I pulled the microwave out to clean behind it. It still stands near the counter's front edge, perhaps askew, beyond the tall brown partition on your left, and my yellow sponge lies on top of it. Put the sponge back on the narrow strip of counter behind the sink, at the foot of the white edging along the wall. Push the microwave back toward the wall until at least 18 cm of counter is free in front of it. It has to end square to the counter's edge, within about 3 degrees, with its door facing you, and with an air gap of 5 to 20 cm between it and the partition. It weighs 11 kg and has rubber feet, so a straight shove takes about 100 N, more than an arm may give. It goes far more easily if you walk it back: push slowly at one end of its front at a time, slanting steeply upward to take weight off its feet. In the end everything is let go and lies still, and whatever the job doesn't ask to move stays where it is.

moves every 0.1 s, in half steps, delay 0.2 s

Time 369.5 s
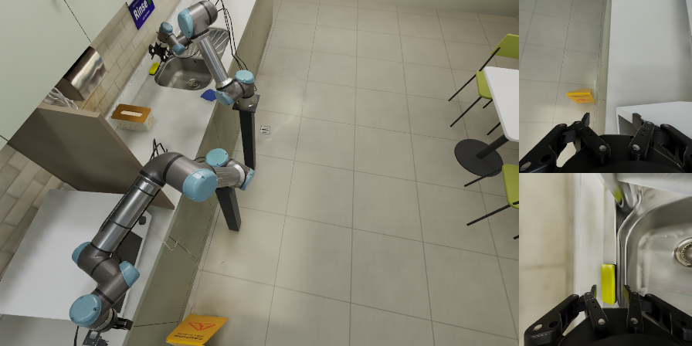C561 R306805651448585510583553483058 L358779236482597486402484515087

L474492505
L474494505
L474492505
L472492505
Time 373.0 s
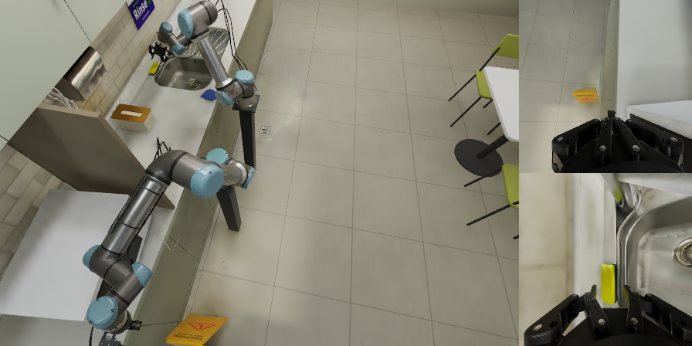C561 R306805651448585510583553483058 L371779235482597486402484515001

L512496500
L512496500
L512496500
L512496500
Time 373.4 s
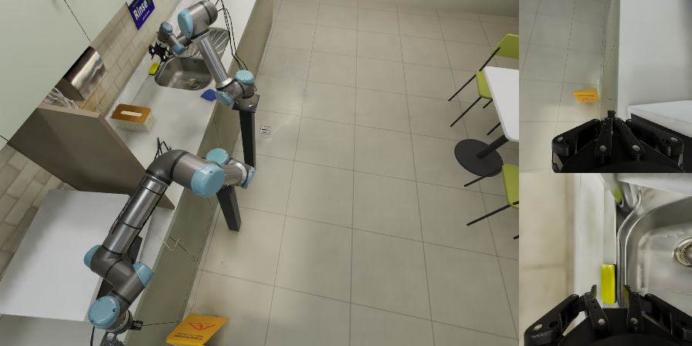C561 R306805651448585510583553483058 L372779235482597486402484515001

L510496500
L508494499
L506494499
L504494499
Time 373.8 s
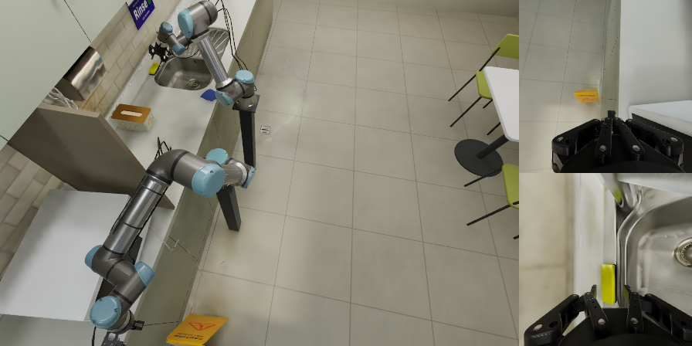C561 R306805651448585510583553483058 L373779235482597486402484515001

L504496499
L504496499
L502496500
L502496500
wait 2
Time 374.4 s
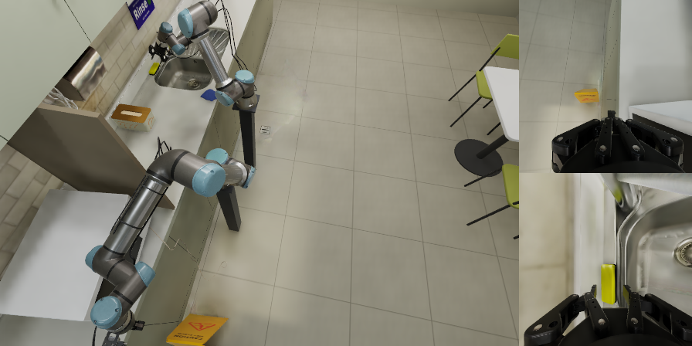C561 R306805651448585510583553483058 L373779235482597486402484515001

L499504504502498502500
L498514511509496506500
L496528521517492515500
L494544534529486525500
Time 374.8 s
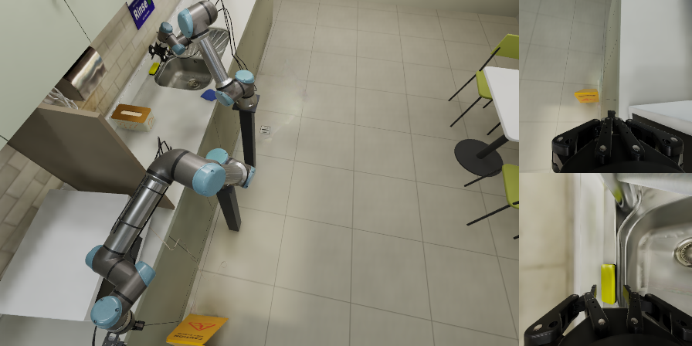C561 R306805651448585510583553483058 L373778235482597486402484515001

L492560546541480533500
L490566557553474543500
L489564563560468550500
L490556565569462556500
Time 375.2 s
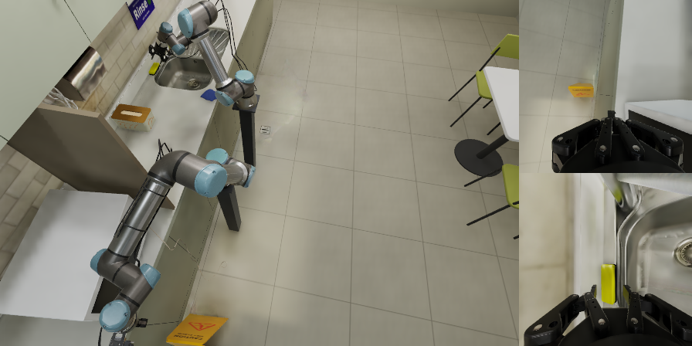C561 R306805651448585510583553483058 L373782239473596494404473508001

L489542563574458562500
L494526556579454565500
L498508545580452569500
L506492531580452569500
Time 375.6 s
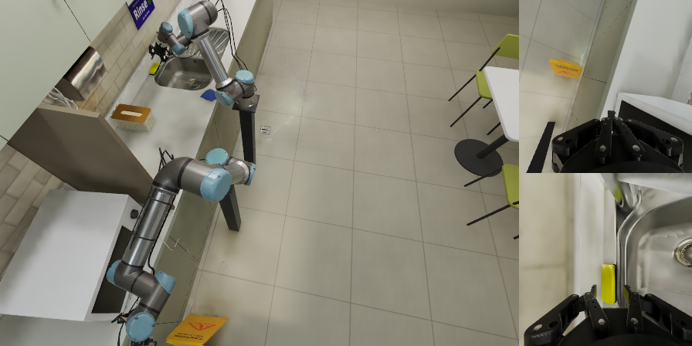C561 R306805651448585510583553483058 L372788245454588511411456488001

L513478516577452567500
L521468502573454564500
L529462491568458559500
L532464484558464550500
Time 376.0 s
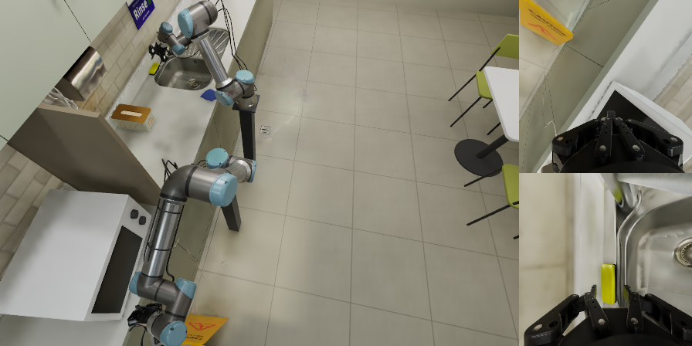C561 R306805651448585510583553483058 L372788251426562526435442451001

L531468482548470542500
L526478485534478530500
L518488489524486520500
L511496494514492512500
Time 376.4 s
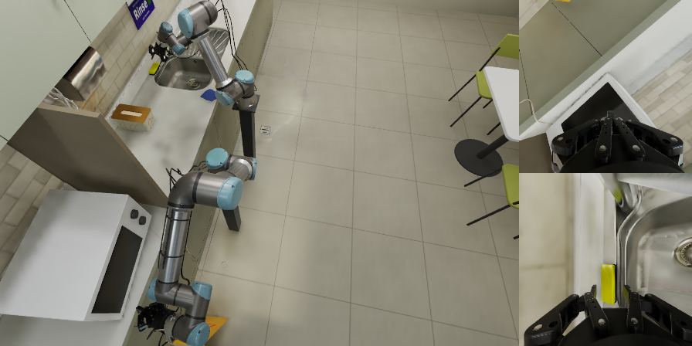C561 R306805651448585510583553483058 L375782250410537525457445429001

L506502497507496505500
L502504500
L500506500
L500506500
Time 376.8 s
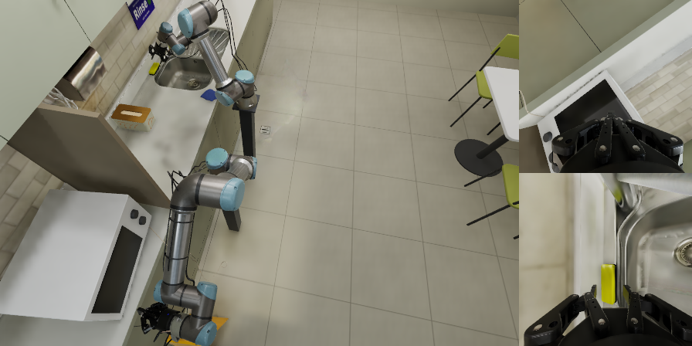C561 R306805651448585510583553483058 L377781248407529523464447423001

L500506500
L500506500
L500504500
hold
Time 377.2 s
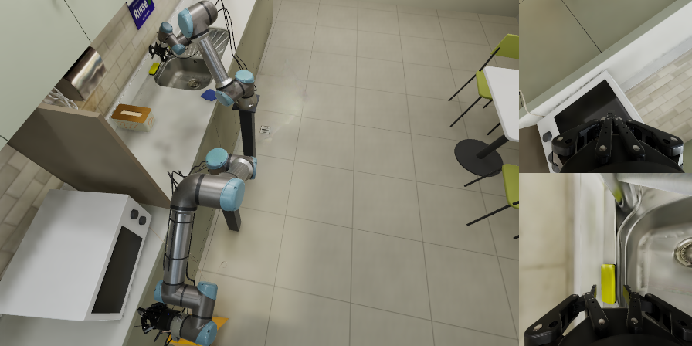C561 R306805651448585510583553483058 L377781248407529523465448423001

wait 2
L494496501503500504500
L480488502508498509500
L460476505516498519500
L438460507526496532500
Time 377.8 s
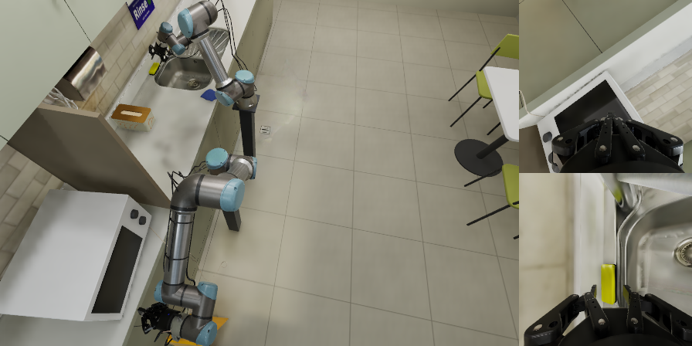C561 R306805651448585510583553483058 L377781248407529523465448422001

L418446509537494544500
L408432507547494554500
L405422503554494561500
L410414498559494566500
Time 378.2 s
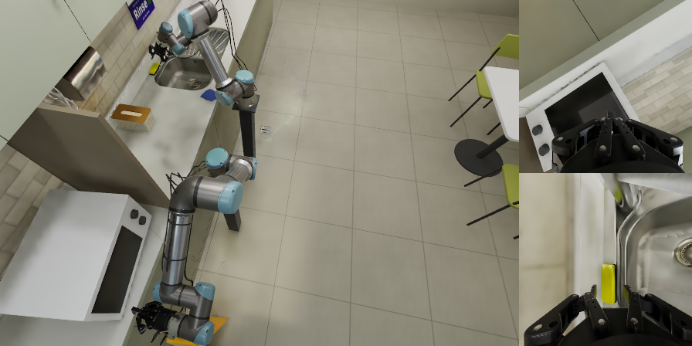C561 R306805651448585510583553483058 L370777249404516523472452417001

L423414492564496570500
L437416487566496571500
L454424480566498569500
L469434477561500564500
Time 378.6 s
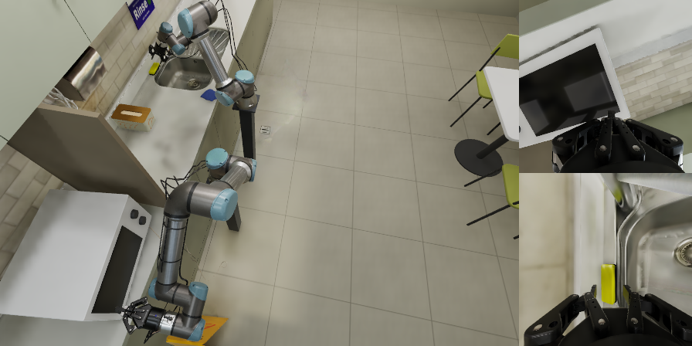C561 R306805651448585510583553483058 L359768249403484521485467407001

L481446475555500557500
L491460475545500547500
L496472480533500535500
L499484486520500523500
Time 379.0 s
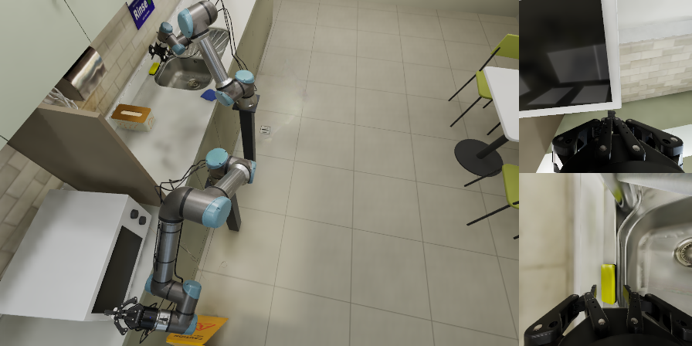C561 R306805651448585510583553483058 L355759247412454512492489401001

L499490492513500514500
L499494496505500507500
hold
hold
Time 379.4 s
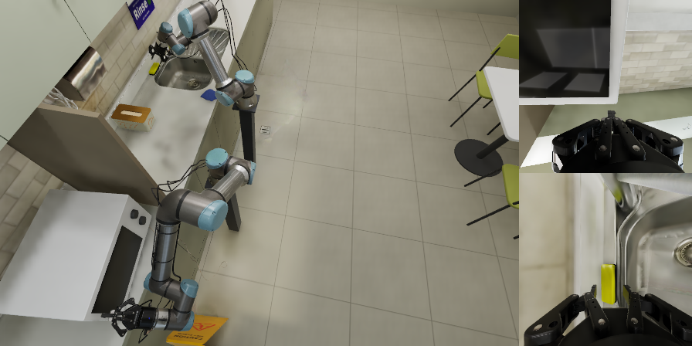C561 R306805651448585510583553483058 L354757245417444507493499400001

hold
hold
hold
hold
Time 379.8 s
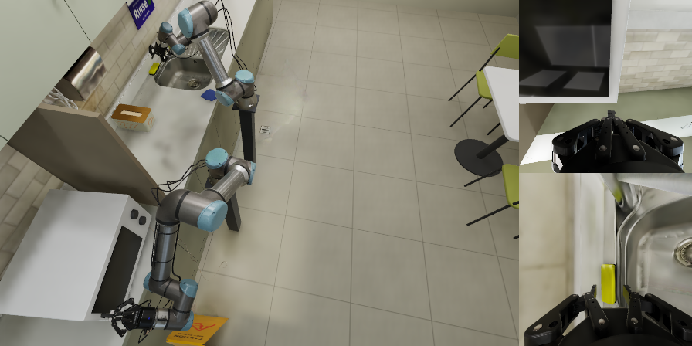C561 R306805651448585510583553483058 L354756244418442506493500400001

L494502501
L488504502
L482506501
L480506502
L482506501
L484504501
L484502499
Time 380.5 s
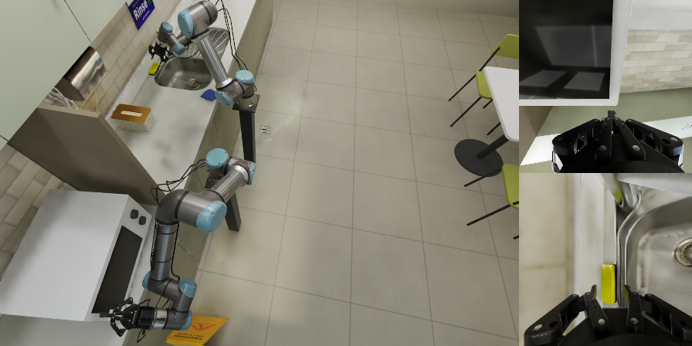C561 R306805651448585510583553483058 L353757245418443506493500400001

L484502499
L486502499
L486502499
L488502500
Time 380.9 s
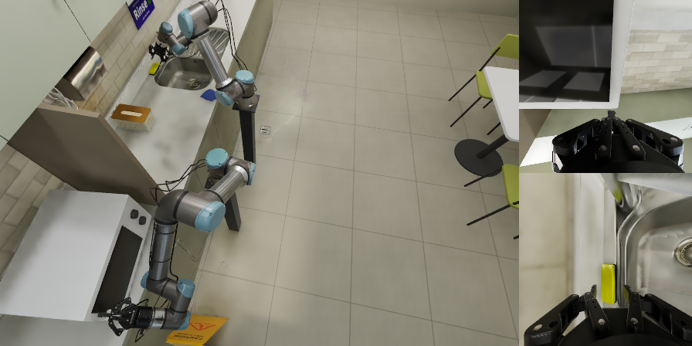C561 R306805651448585510583553483058 L351758245418443506493500400001

L490502500
L490502500
L490500500
L490500500
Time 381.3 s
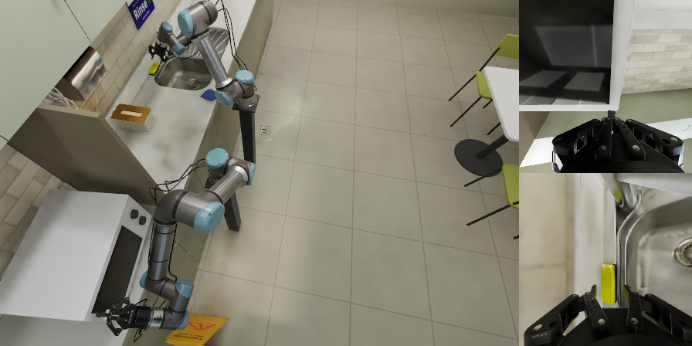C561 R306805651448585510583553483058 L349758245418443506493500400001

L492500499
L492500499
L492500499
L494500499
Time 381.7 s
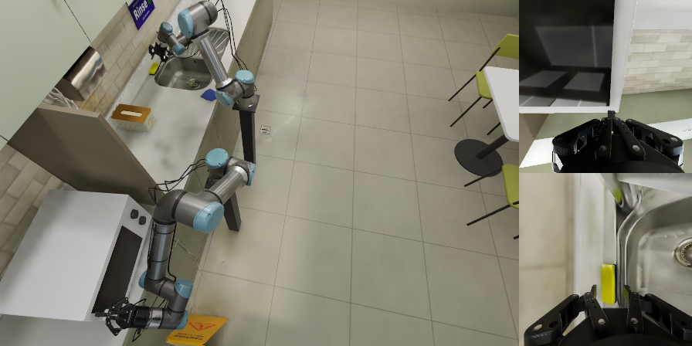C561 R306805651448585510583553483058 L348758245418443506493500400001

L496500499
hold
L498500498
L498500498
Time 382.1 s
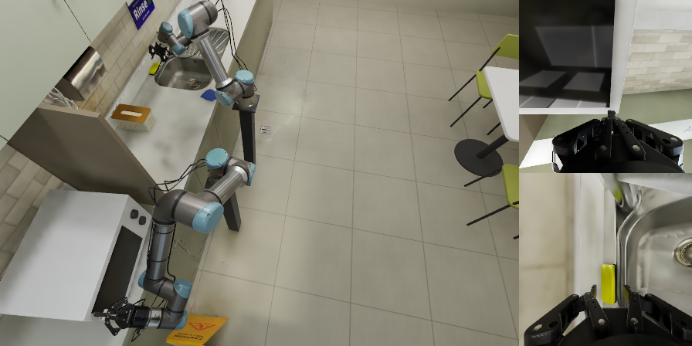C561 R306805651448585510583553483058 L347758245418443506493500400001

L496500499
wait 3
L498500500
hold
L498500500
L498500500
L498500500
L496500501
hold
hold
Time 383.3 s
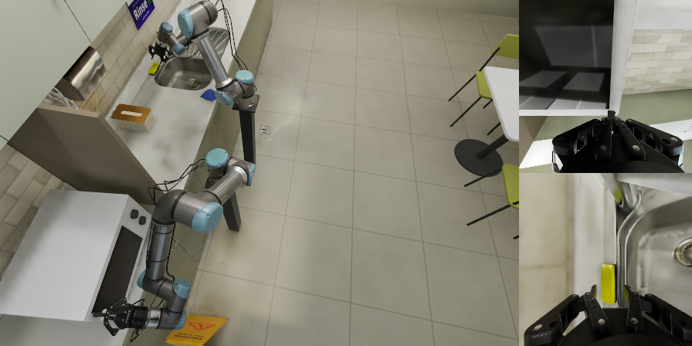C561 R306805651448585510583553483058 L346758245418443506493500400001

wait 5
L498498500
hold
hold
hold
L498498500
hold
hold
L498498500
hold
hold
L498500500
hold
hold
hold
hold
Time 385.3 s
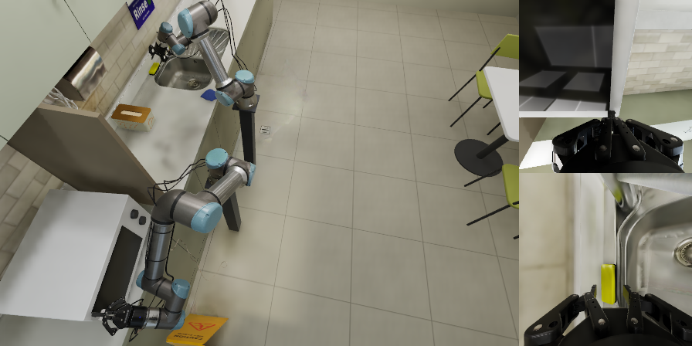C561 R306805651448585510583553483058 L345758245418443506493500400001

hold
hold
L498500500
hold
hold
hold
L498500500
hold
hold
L498500498
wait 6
L498502500
hold
hold
hold
L498500500
hold
hold
L496500501
L496500503
L496500503
L496500503
L494500503
L494500503
L494500503
L494500503
L494500503
L494500503
L494500503
L494500503
L494500503
L494500503
L494500503
L494500503
L494500503
L494500503
L494500503
L494500503
L494500503
L494500503
L494500503
L494498503
L494498503
L494498503
L494498503
L494498503
L494498503
L492498503
L492498503
L492496503
L492496503
L492496503
L492496503
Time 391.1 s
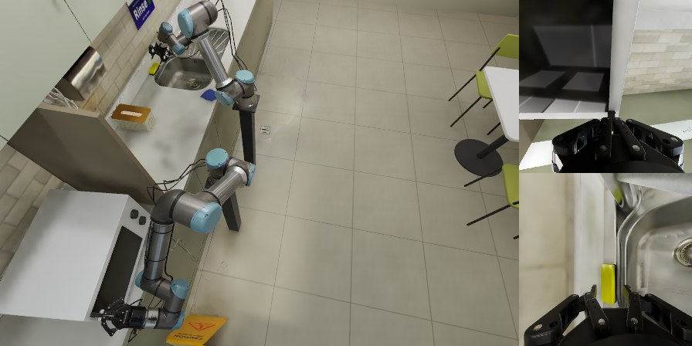C561 R306805651448585510583553483058 L344758245418442505493500400001

L492496503
L492496503
L492496503
L492496503
L492496503
L492496503
L492496503
L492496503
L492496503
L493496505
L493496505
L493496505
L492496503
L492496503
L492496503
L492496503
L492494503
L492494503
L491494504
L491494504
L491494504
L491494504
L491494504
L491494504
L491494504
L491492504
L491492504
L491492504
L491492504
L491492504
L491492506
L491492504
L491492504
L491492504
L491492506
L491492506
L491492506
L491492506
L491492506
L491494504
L491494504
L491494504
L491494504
L489494506
L489492506
L489492504
L489492504
L489492506
L489492506
L489492506
L489492504
L489492504
L489492504
L489490504
L489490504
L489490506
L500500500500500500500
hold
hold
hold
hold
L502500500
hold
L504500499
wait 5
L502500500
L500500502
hold
L498500502
L496500503
L496500503
L496498503
L496498503
L496496501
L496496501
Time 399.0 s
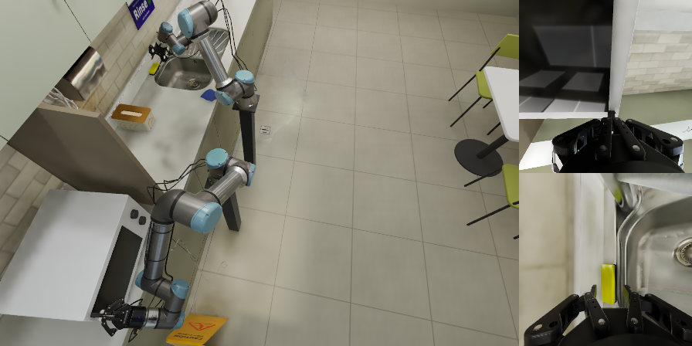C561 R306805651448585510583553483058 L344758245418443505494501400001

L496496501
L496498501
L496498503
L496500503
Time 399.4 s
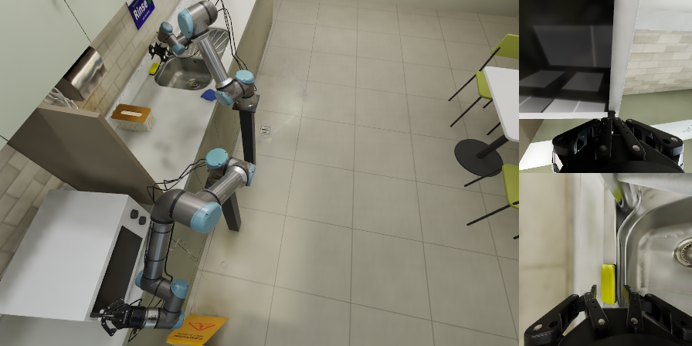C561 R306805651448585510583553483058 L344758245418442505494501400001

L496500503
L496500503
L496500503
L496500503
L496500503
L496500503
L496500503
L496500503
L496500503
L496500503
L496500503
L496500503
L496500503
L496500503
L494500503
L494500503
L494500503
L494500503
L494500503
L494500503
L494500503
L494500503
L494500503
L494500503
L492500503
L492500503
L492498503
L492498503
L492498503
L492498503
L492498503
L492498503
L492498503
L492498503
L492498503
L492498503
L492498503
L492498503
L492498503
L492498503
L492498503
L492498503
L492498503
L492498503
L492498503
L492500503
L492498503
L491498504
L491498504
L491498504
L491498504
L491498504
L491498504
L491498504
L491498504
L491498504
L491498504
L489498504
L489496504
L489496504
L489496504
L489496504
L489498504
L500500500
hold
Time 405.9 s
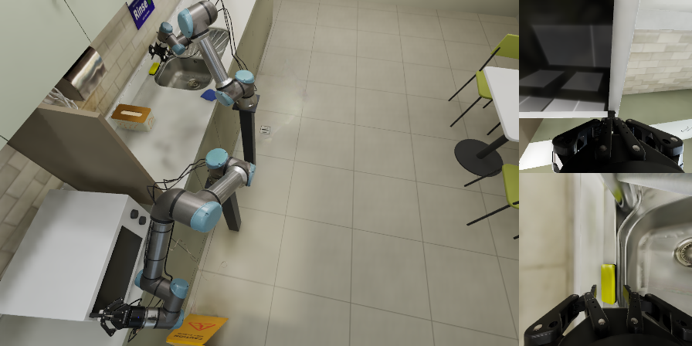C561 R306805651448585510583553483058 L344757244418442504494501400001

hold
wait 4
L502502502500500500514
L504502501500500500508
L506502501500500500508
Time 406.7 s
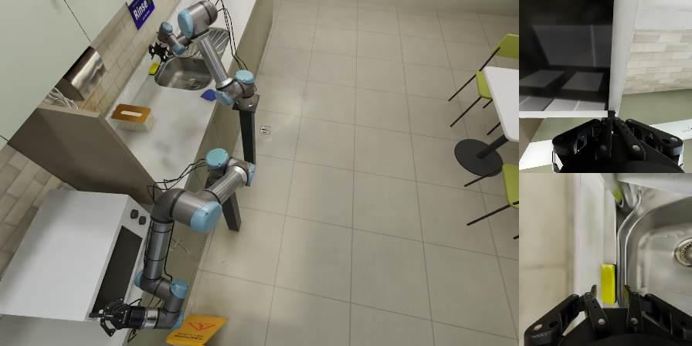C561 R306805651448585510583553483058 L344757245418442505494501400001

L508502501500500500508
L508502501
L510502498
L510502498
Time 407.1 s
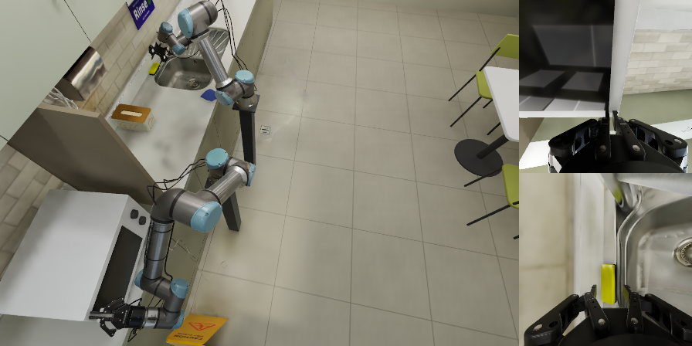C561 R306805651448585510583553483058 L344757245418442505494501400010

L510502498
L510502498
L510502498
L512502498
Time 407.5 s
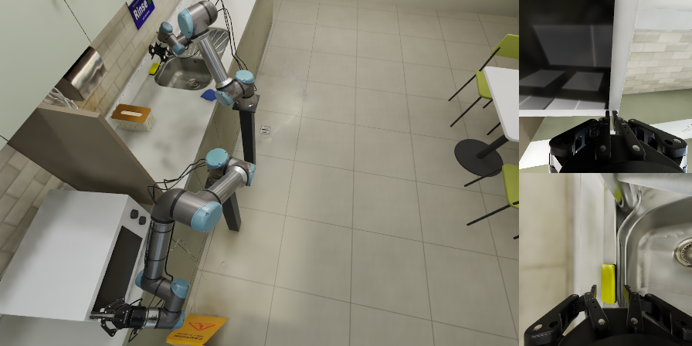C561 R306805651448585510583553483058 L345757245418442505494501400009

L512502498
L512502498
L510502498
L508502499
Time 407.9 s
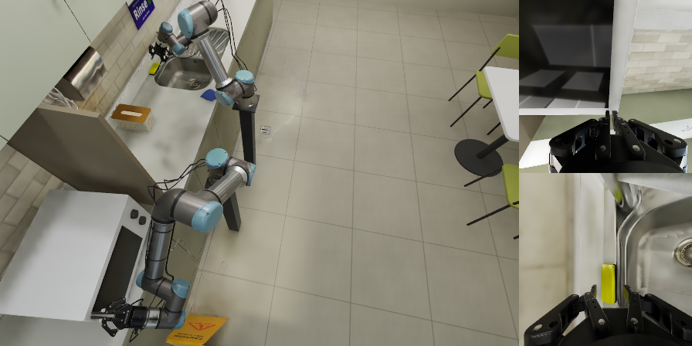C561 R306805651448585510583553483058 L346757245418442505494501400009

L506502499
L504502499
hold
hold
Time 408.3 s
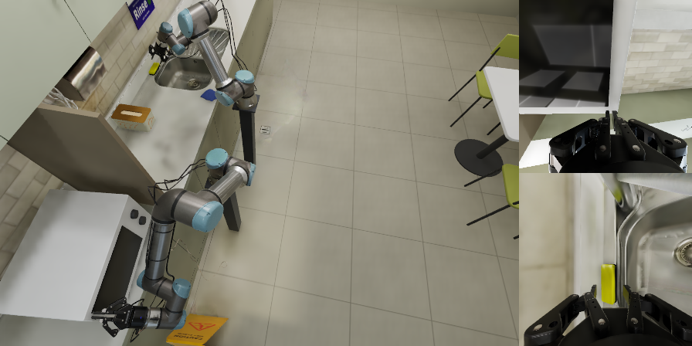C561 R306805651448585510583553483058 L347757244418442505494501400009

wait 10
L499500504
L496498511500502500500
L494496513
L496494513
L498492509
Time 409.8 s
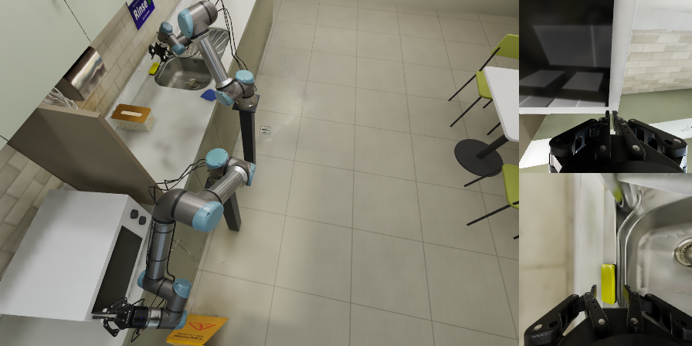C561 R306805651448585510583553483058 L347757245418442505494501400009

L499492506
L499492504
L500492502
L500492502
